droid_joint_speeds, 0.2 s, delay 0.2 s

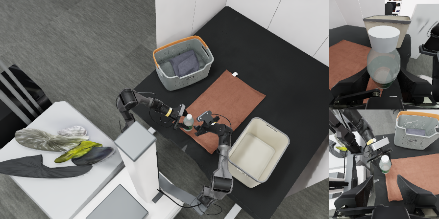R joints 33 80 -72 34 62 -57, 221 -32 298, 8 66 -75, 99 -15 -2, 62. L joints -23 85 -24 64 -44 -34, 237 50 166, 35 -83 -43, -92 -38 -1, 61. Camera -403 -318 1751, 34 30 -89, 67 -74 1

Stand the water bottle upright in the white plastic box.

[0.00, 0.00, -0.01, 0.00, 0.00, 0.00, 0.36, 0.00, 0.03, -0.03, 0.04, 0.00, -0.01, 0.80]
